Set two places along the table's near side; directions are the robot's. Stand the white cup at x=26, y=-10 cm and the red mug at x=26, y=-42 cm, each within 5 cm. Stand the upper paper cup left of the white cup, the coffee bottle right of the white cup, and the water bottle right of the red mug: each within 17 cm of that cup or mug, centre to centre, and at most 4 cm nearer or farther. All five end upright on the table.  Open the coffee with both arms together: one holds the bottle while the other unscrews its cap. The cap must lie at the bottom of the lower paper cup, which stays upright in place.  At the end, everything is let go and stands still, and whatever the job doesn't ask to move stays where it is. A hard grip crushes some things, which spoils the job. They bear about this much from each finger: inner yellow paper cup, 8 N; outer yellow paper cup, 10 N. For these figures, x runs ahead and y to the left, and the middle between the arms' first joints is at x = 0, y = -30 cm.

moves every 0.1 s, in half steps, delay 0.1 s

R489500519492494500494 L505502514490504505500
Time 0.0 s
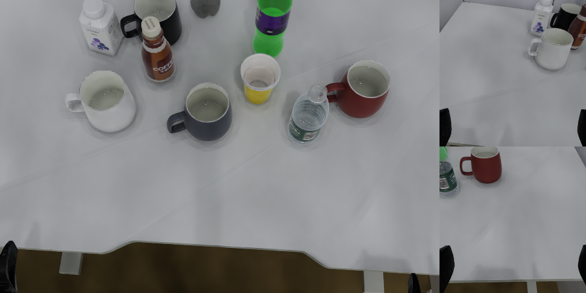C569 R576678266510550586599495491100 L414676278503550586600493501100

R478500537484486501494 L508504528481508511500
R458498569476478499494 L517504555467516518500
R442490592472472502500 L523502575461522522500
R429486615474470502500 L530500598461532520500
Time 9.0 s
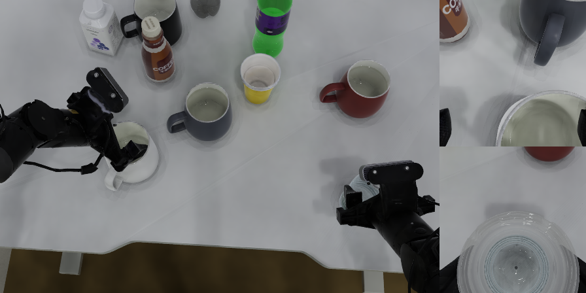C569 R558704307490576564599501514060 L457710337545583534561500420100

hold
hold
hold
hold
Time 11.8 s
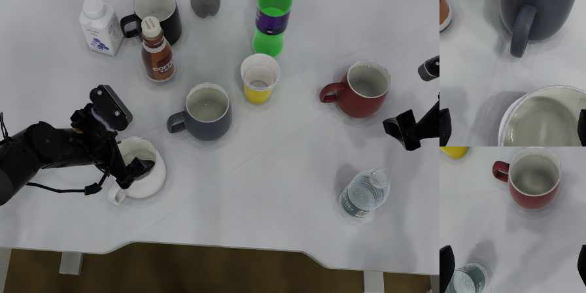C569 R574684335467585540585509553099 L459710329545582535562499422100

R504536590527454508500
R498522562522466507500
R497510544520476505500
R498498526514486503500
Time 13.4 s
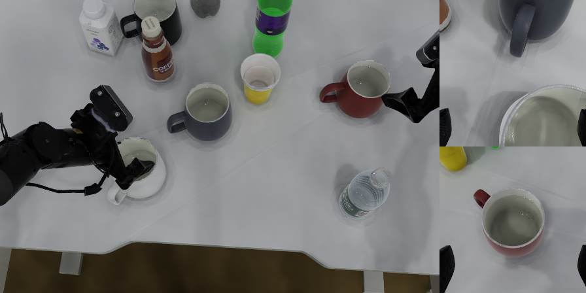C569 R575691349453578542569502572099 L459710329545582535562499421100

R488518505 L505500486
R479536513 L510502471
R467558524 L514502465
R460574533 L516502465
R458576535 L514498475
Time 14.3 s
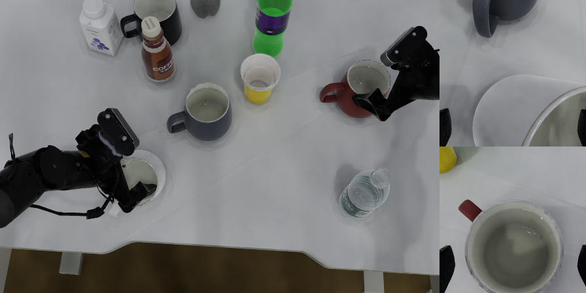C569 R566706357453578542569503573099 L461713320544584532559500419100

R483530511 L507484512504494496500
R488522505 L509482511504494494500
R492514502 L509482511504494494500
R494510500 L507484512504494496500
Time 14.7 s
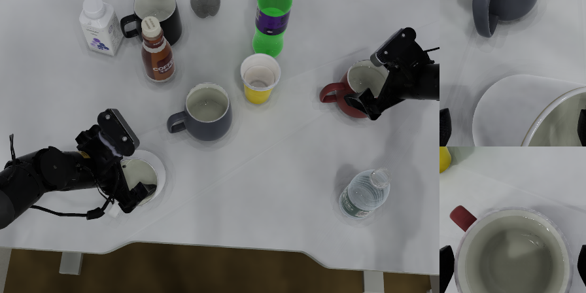C569 R565709359453578542569503572099 L461713320544584532559500420100

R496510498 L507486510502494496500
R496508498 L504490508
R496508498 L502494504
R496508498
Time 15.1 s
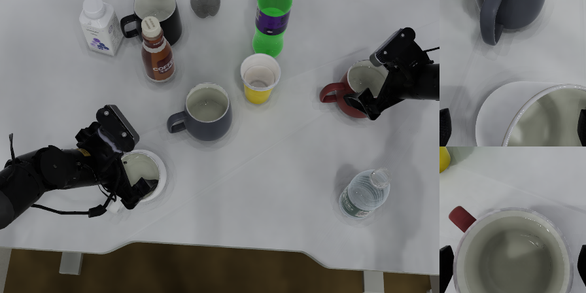C569 R564709359453578542569503572099 L462711321544583534562499421100

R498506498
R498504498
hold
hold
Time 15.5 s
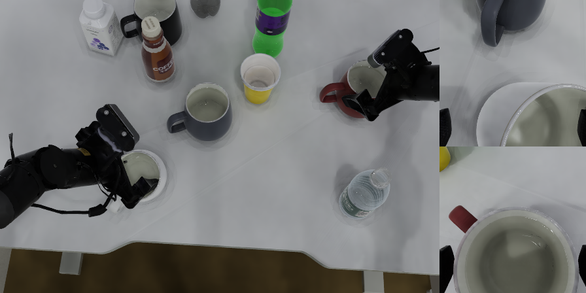C569 R564710359453578541569503572099 L462711322544583534562499421100

hold
hold
R502500500500500500460
R500500500500500500460
R500500500500500500460
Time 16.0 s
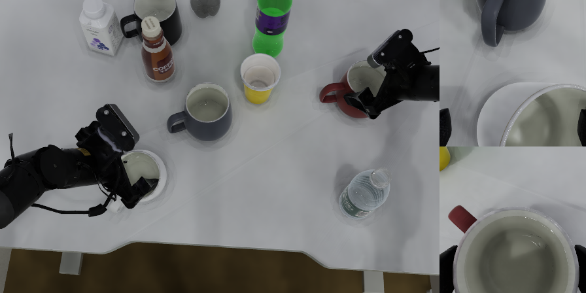C569 R564710359453578541569503572088 L462711322544583534562500421100

R500500500500500500460
R500500500500500500460
R498484498500506500490 L498500506
R496466496500510500490 L497498514
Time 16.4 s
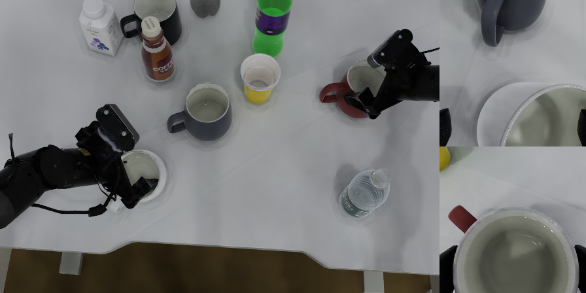C569 R564710359453578542569503572088 L462711322544583535562500421100

R481452485500532500490 L491494525
R466438476502550500490 L488496529
R448428463504558500490 L484496527
R435420460510558499490 L482494527
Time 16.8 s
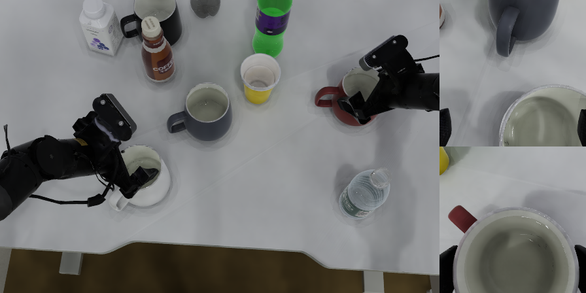C569 R559709352464582544582506557088 L461709326545582535562500421100

R431418458514550499490 L477480523
R431422458518542501490 L477470517
R433430456518530501490 L478464503
R431436456518524501490 L480458493
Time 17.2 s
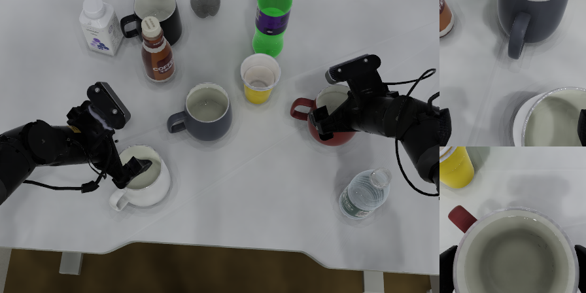C569 R547705342476584549592504539088 L458705328544583534561500421100

R431440454520518503490 L481458481
R429444456522516503490 L480460475
R431450454522512505490 L482466467
R429454454522510507490 L484472463
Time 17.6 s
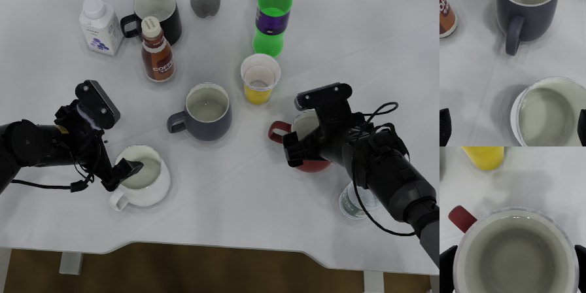C569 R536704329484585549595500530088 L456699325545583534560500420100

R437462448523510509490 L483480453
R442470443523510509490 L483486447
R460484440521510509490 L485492451
R476496437517510509490 L487494459
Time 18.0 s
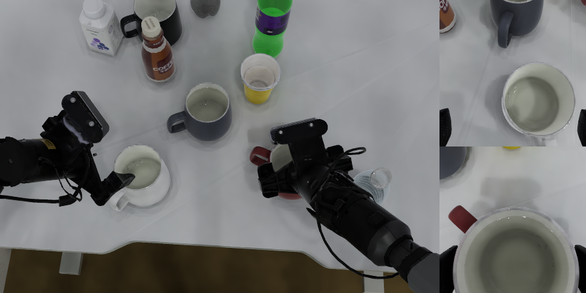C569 R528706317489583554597497525088 L454694318545583535561500421100

R489502453515510509490 L492500474
R494502468515508509490 L497502486
R494496492515504509490 L498504494
R492498502510500507490 L498504496
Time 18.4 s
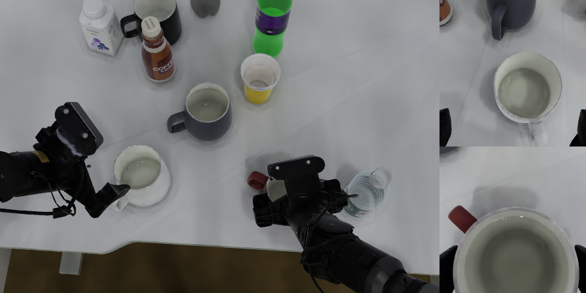C569 R527710307491581558598498519088 L453693314544583535561500421100

R490500507508498503490 L498504496
R490502507506496502490 L498504498
R492502504
R494500504
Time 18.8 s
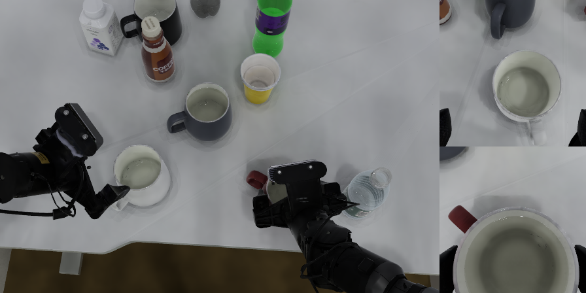C569 R527710307489578561598499518088 L453693313544583534561500421100

R494500504
R494500502
R494502502
R496500502
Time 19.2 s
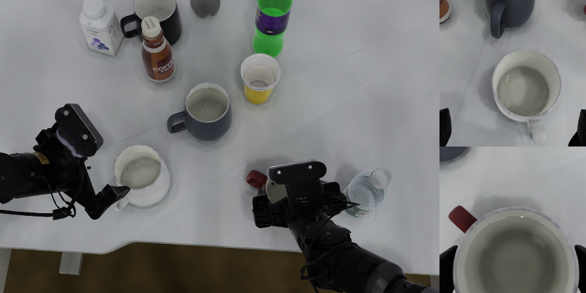C569 R527710308489578562598499519087 L453694313544583534561500421100

hold
hold
hold
R498500500500500500514
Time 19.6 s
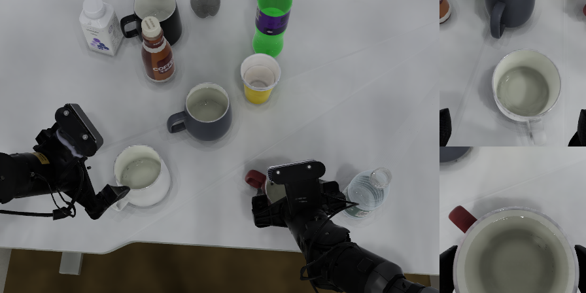C569 R526710308489578562598499519087 L453694313544583534561500421100

R498500500500500500513
R498500500500500500512
hold
R504496502
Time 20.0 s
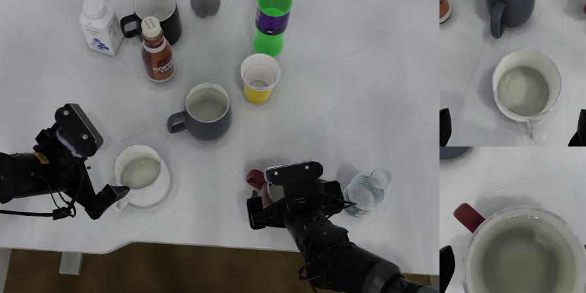C569 R526711308488578561598499520099 L453694313544583534561500421100

R504496502
R502498502
R502476502506502502500 L514514497
R502456502512502503500 L528530492
R500436502520502505500 L538550504
R502426504522502507500 L541562517
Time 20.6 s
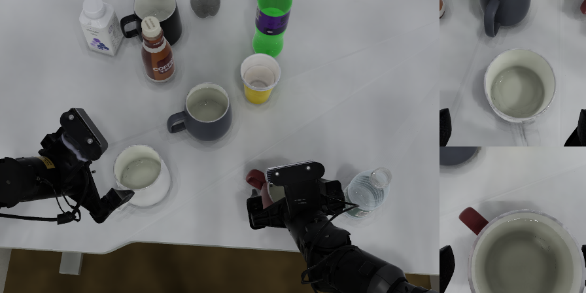C569 R525707307487576564598500521099 L455696312545583533561499421100

R502434506520502505500 L538564530
R504446506518502503500 L536560532
R502466504512502501500 L530548530
R504478504506502502500 L526538524506502502500
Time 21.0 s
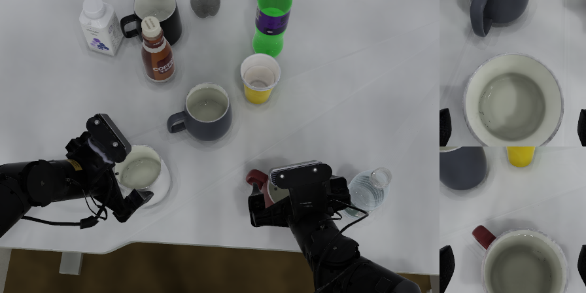C569 R525699308485569571598500521099 L461707315544584533562498422100

R504488504 L519528519506502502500
R502490504 L515522515
R502492504 L509514511
R502492504 L504508508
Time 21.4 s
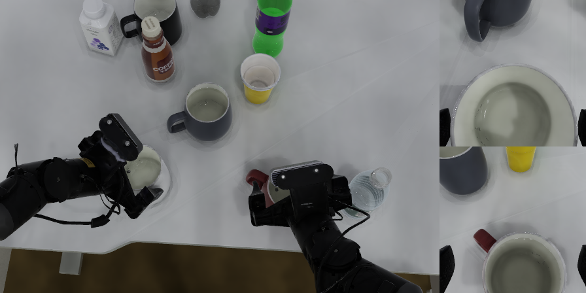C569 R525698308485568572598500521099 L464711317544583533562498422100

R504494502 L504504506
R504496500 L502504504
L502504504
L502504504
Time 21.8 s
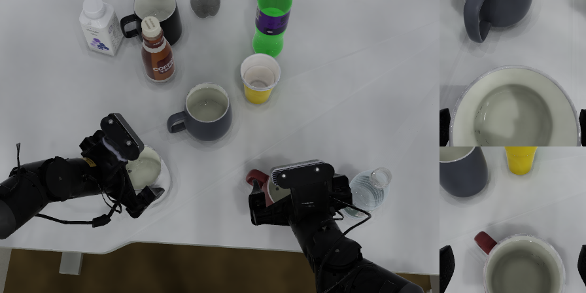C569 R525697308485567573598500521099 L464711318544583534562498422100

L502502502
hold
hold
hold
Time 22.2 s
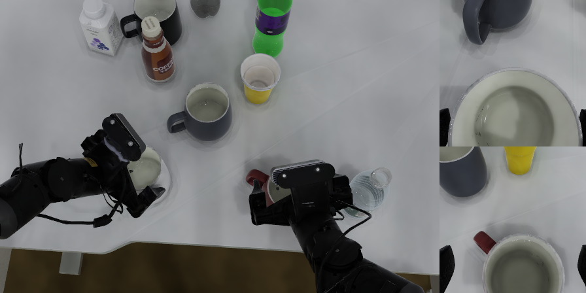C569 R525697308485567573598500521099 L464712318544583534562500421100

hold
L500502500500500500494
L498502500500500500494
L500500500500500500488
L500500500500500500488
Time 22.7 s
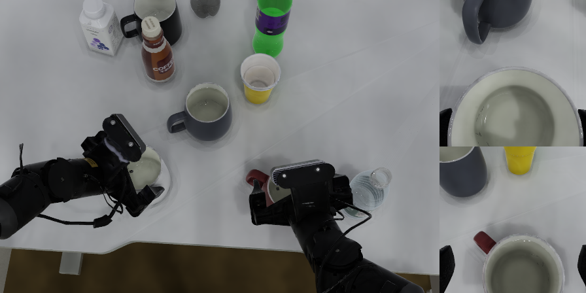C569 R525697308485567573598500521099 L464712318544583534561500421093

L500498500500500498488
L500498502500500500488
L500500502500500500494
L500498502500500500494
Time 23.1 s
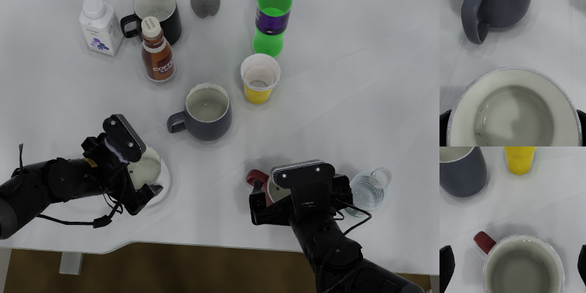C569 R525697308485567573598500521099 L464712318544583534561500421087

L498486500500498500494
L498474500500498500504
L486468493500488498500
L475464486500480498500
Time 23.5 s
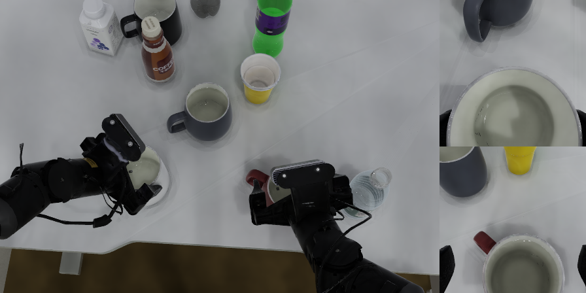C569 R525697308485567573598500521099 L463712318543584534562500422087

L461462480504468498500
L448462473504462498500
L444478471506460498500
L440494474506460498500
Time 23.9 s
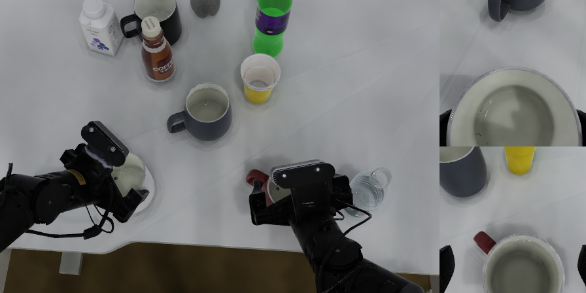C569 R525697308485567573598500521099 L455709312535585540576499435087

L453502481506466498500
L465498490510472497500
L484492503512482495500
L493498508512490495500
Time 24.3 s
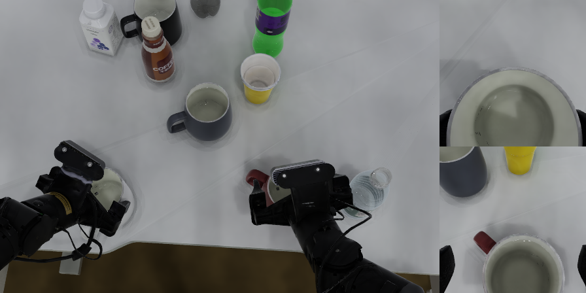C569 R525697308485567573598500521099 L448712307527586544586500448087

L501502510510496495500
L502504508508498498500
L502504506
L502504504
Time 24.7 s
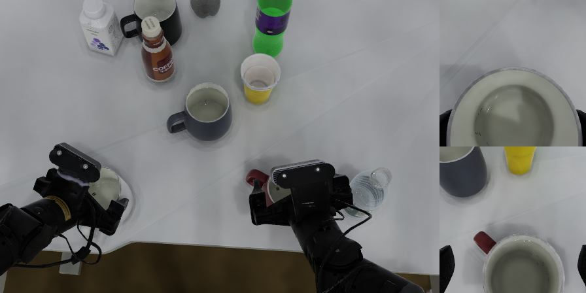C569 R525697308485567573598500521099 L447712308527583548587500451087

hold
hold
hold
hold
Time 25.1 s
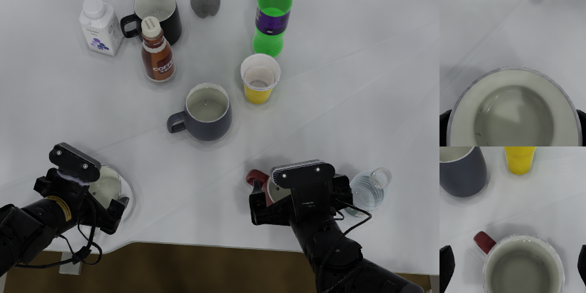C569 R525697308485567573598500521099 L447712309527583549588500452087

hold
hold
hold
L498502496
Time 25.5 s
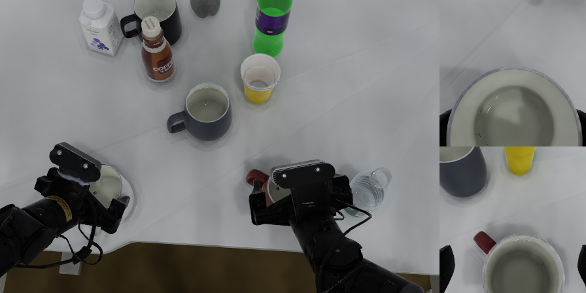C569 R525697308485567573598500521099 L448712309527582550588500452087

L498502496500502500514
L498502496498502500513
L498500498500500500509
L500494504
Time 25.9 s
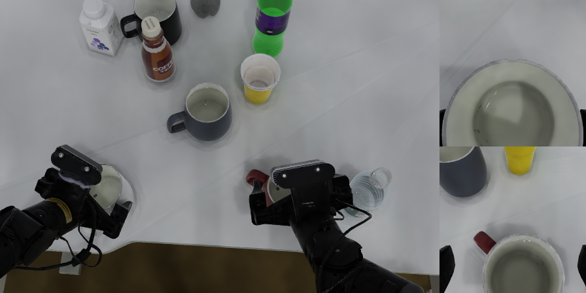C569 R525697308485567573598500521099 L447713308527583549587501450099

L500494504
L500494504
L500472504
L500452504
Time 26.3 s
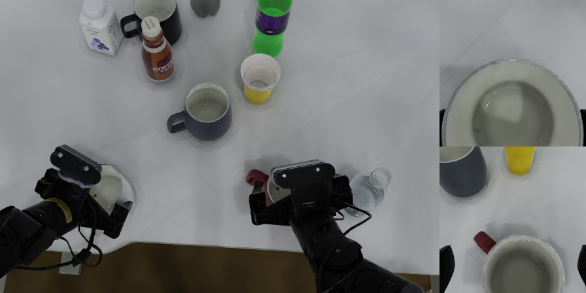C569 R525697308485567573598500521099 L447713308527583549587500451099

L502430504
L504420504
L529426520502508498500
L554436537504514496500
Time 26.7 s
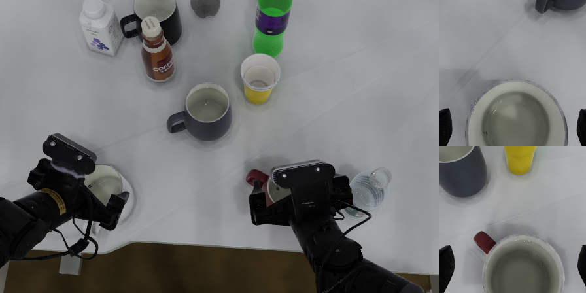C569 R525697308485567573598500521099 L448703310527582550588501452099

L588452561504520496489
L609464577500522496489
L622474589500522496494
L628478592502522496500
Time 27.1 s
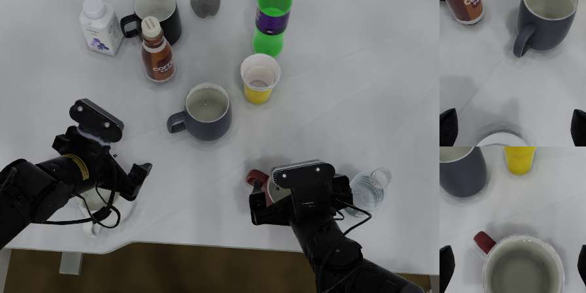C569 R525697308485567573598500521099 L461695321533580549583500444089

L628484592506520494500
L630486594508520494500
L630490594509518491500
L632490596513516489500
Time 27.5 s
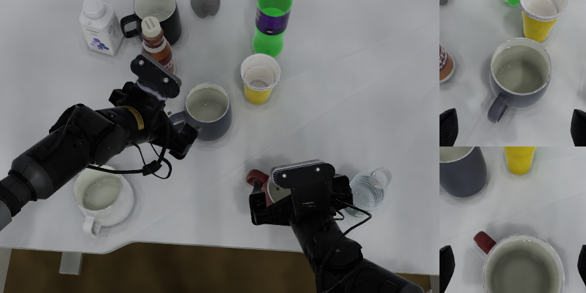C569 R525697308485567573598500521099 L482693338540579547576499435089

L630496594515514487500
L628500594517514487500
L607504578515512489500
L586508561511510491500
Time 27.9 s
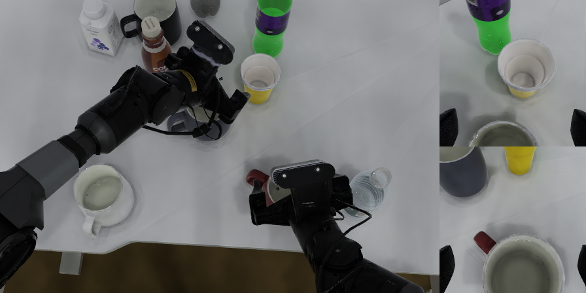C569 R525697308485567573598500521099 L504695356549573549571501429089

L561508540508508494500
L544506527506506494500
L529500514504504496500
L518492505504502496500
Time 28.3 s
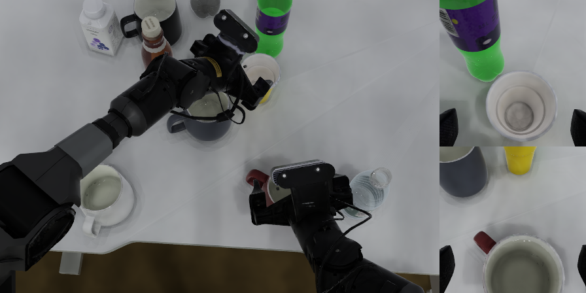C569 R525697308485567573598500521099 L510699361551571549569501427089

L512488501
L512486499
L510486499
L510486499
L508488500
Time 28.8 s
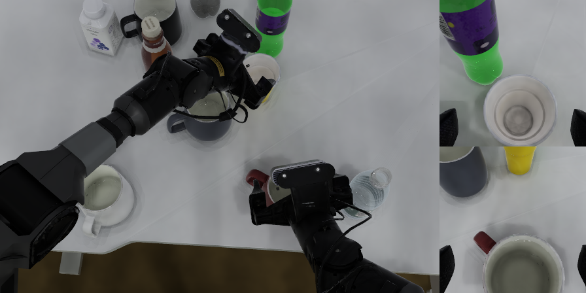C569 R525697308485567573598500521099 L512699361551570549568501427089

L506492500
L504494500
L502496500
hold
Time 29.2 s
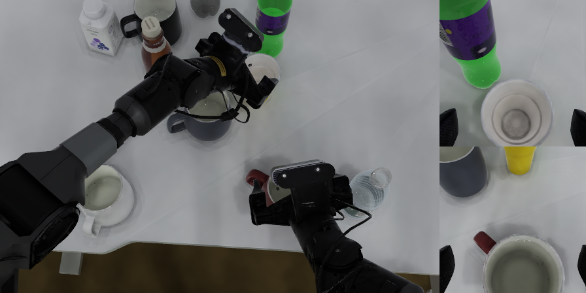C569 R525697308485567573598500521099 L513698361552569549568501427089

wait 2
L510514507
L521530513
L523540517
L519546515
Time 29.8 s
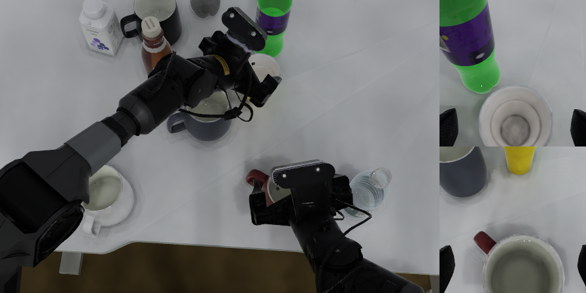C569 R525697308485567573598500521099 L515699363553569550568501426089

L513538511
L509528509
L506516506500500500495
L502510504500500500495
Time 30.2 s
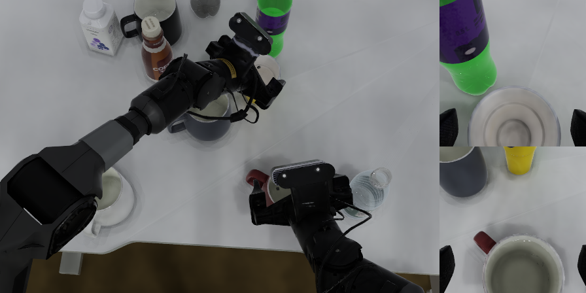C569 R525697308485567573598500521099 L517705364553569549568501426087

L502506502500500500495
L500506502500500500495
L500506500498500500495
L500508500498500500495
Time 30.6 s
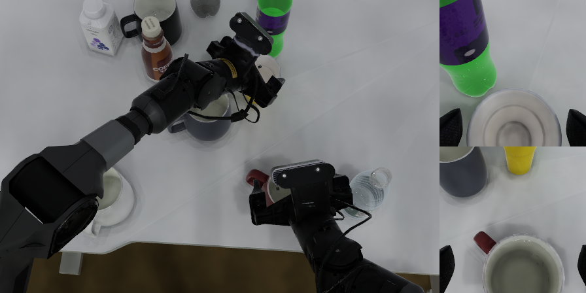C569 R525697308485567573598500521099 L517705365553569550568501426081

L500506500498500500495
L498506500500500502495
L498502500500500502495
hold
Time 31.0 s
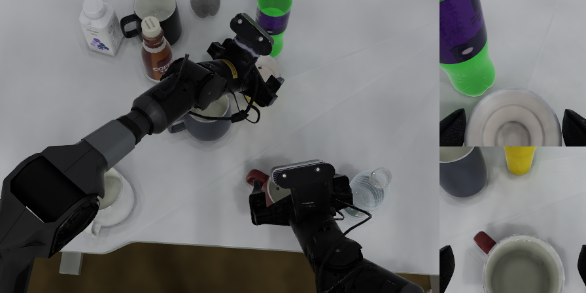C569 R525697308485567573598500521099 L517705365553569549568500426075

hold
hold
hold
L498490500
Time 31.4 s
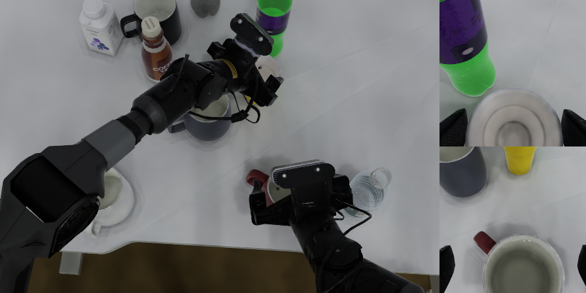C569 R525697308485567573598500521099 L517705365553569549568501426073

L500478500
L498472500
L498470498
L498478496
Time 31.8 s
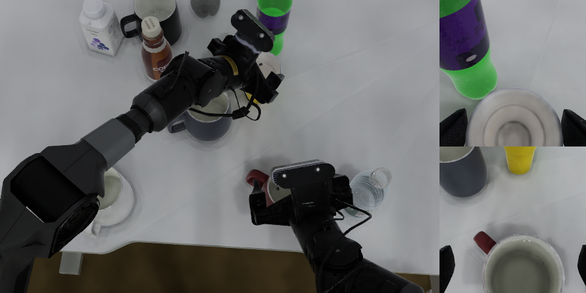C569 R525697308485567573598500521099 L517703365553569550568501426073

L498482496
L498486496
L500486496
L500486496
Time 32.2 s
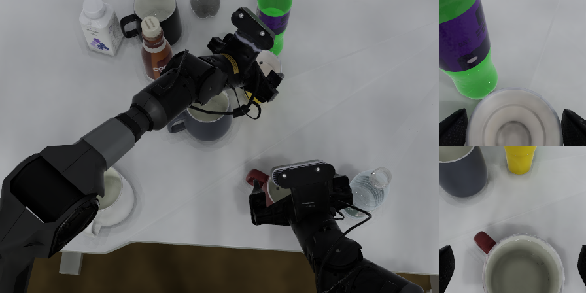C569 R525697308485567573598500521099 L517703365552570549568501426073

L500486496
L500488498
L500492498
hold
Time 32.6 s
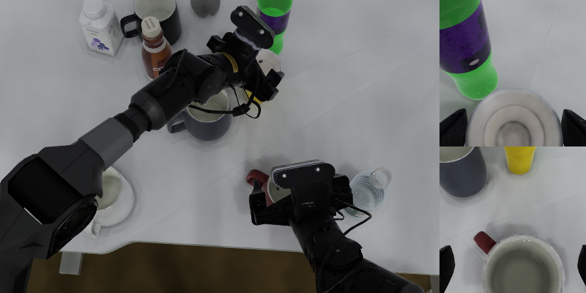C569 R525697308485567573598500521099 L517701365553569549568501426073

hold
hold
hold
L500480500
L500458500
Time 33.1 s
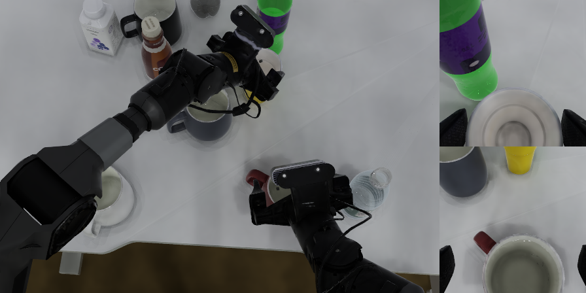C569 R525697308485567573598500521099 L517700365553569549568501426073

L500426500
L500404500
L486412495500498500500
L473430492500496500500
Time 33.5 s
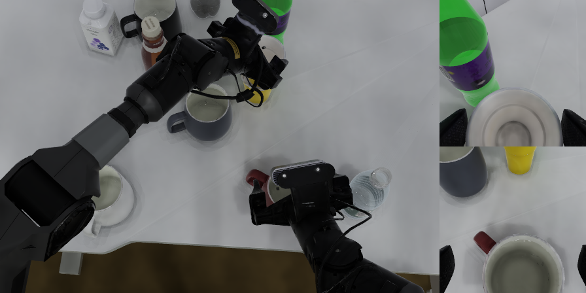C569 R525697308485567573598500521099 L517689365553569550568501426073

L437452482498490500500
L406466478498484500500
L374482468498480500500
L358488469502476500500
